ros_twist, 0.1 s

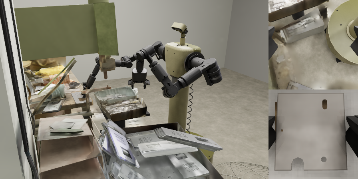R 749 -358 36, 51 0 -86, 1 -100 0, 68. L 414 130 236, -19 -57 -80, -95 32 -1, 72. Camera 987 1613 802, -32 -88 -34, -94 34 0

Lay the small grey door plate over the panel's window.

right_twist: {linear: {x: 0.011, y: 0.017, z: -0.018}, angular: {x: 0.04, y: 0.02, z: 0.05}}
right_gripper: {position: 0.055}
left_twist: {linear: {x: 0.000, y: 0.000, z: 0.000}, angular: {x: 0.00, y: 0.00, z: 0.00}}
left_gripper: {position: 0.072}
